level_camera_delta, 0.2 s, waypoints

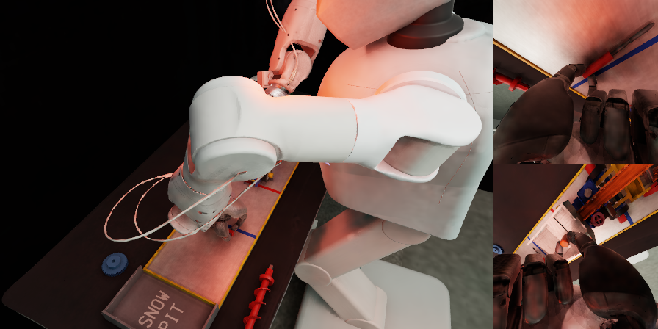R 31 606 774, -46 86 22, 43 1 90, 14, tips -49 -81 194, -46 -104 195, -28 -77 96, -8 -81 90, 9 -89 81. L -42 749 533, -8 100 3, 42 1 91, 11, tips -48 83 191, -48 103 192, -29 79 95, -10 81 92, 9 87 82. Camera 765, 0 68 73, 100 0 0

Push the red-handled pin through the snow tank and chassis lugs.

R500500500500500500486t500500500i500500500m500500500 L500487500500500500489r500500500l500500500
